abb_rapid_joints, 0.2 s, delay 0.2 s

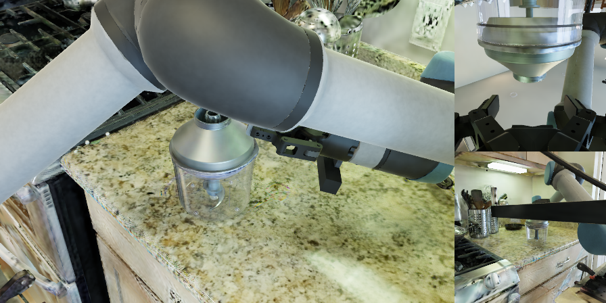R joints -205 -35 59 -9 -71 -5, 501 1 179, -69 68 26, -70 -71 0, 85. Camera 86 -433 552, 52 61 -60, 76 -64 0
MoveAbsJ [-205.2,-34.7,59.3,-8.6,-71.1,-5.3], vmax, fine, tool0;
g_MoveTo 84.9;

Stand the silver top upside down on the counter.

MoveAbsJ [-204.9,-35.5,61.4,-9.7,-70.8,-5.4], vmax, fine, tool0;
